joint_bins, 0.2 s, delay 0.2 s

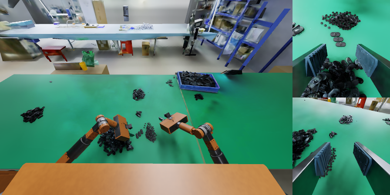R joints 107 -76 -111 -107 27 63 -7, 464 -127 200, 68 45 -58, 55 -83 0, 41. L joints -96 -84 134 -115 -21 87 22, 391 109 116, 16 -47 -87, -95 -31 -1, 53. Torso joints 244. Base. Camera 60 -1 835, 69 0 -72, 0 -100 0

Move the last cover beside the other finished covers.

done
